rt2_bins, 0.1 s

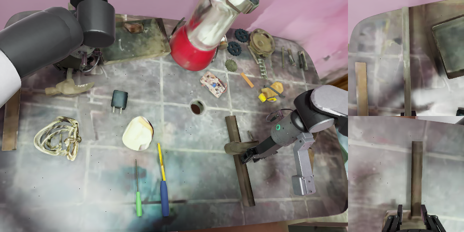R 247 -281 55, -19 -1 -98, -5 100 0, 33. L 488 201 76, 13 12 -98, 0 -99 -12, 12. Camera 150 200 703, 31 -36 -88, -12 -93 34

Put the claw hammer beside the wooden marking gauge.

0 133 112 132 128 127 121 105 125 119 130 126 121 106 255
